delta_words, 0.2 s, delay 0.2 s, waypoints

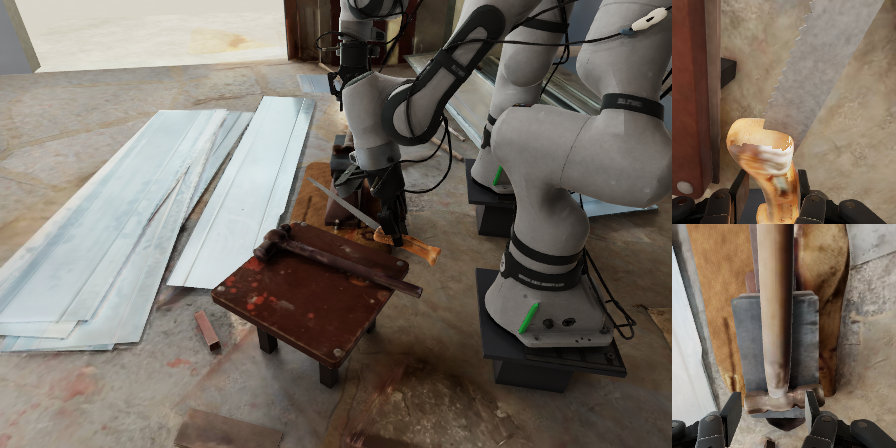R 40 509 1211, -4 97 -24, 99 0 -15, 54. L 138 631 785, 27 94 -22, 35 12 93, 42. Camera 829, -1 60 80, 100 1 0

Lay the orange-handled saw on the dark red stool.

R near 1 tipaway 0 open 1 L left 49 up 64 near 37 tipnear 2 cw 1 tipright 6 close 41
